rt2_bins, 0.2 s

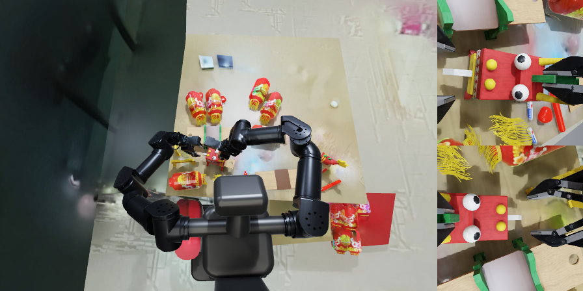R 367 37 173, 9 24 -97, 93 -36 0, 10. L 411 166 125, -15 -57 -81, -96 26 -1, 51. Camera 32 51 1326, 32 0 -95, -3 -100 -1

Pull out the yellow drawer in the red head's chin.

0 128 128 128 128 128 128 255 129 128 124 129 129 121 180
